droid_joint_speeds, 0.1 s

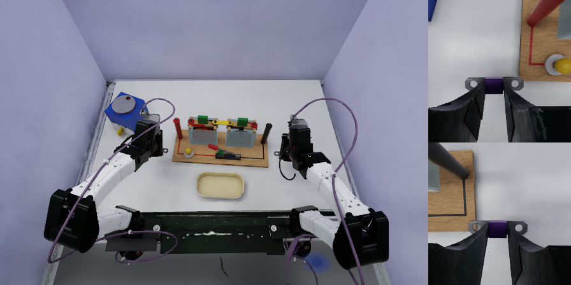R joints 9 60 35 -21 11 11, 279 -284 108, 70 -7 -71, -11 -99 0, 24. L joints -17 69 40 -19 -11 -12, 299 234 105, 69 -3 -72, -4 -100 1, 24. Camera -167 9 942, 50 -1 -86, 0 -100 0

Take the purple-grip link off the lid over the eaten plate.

[-0.29, -0.07, -0.53, 0.60, -0.19, -0.23, 0.85, 0.27, 0.10, -0.47, 0.68, 0.22, 0.20, 0.85]
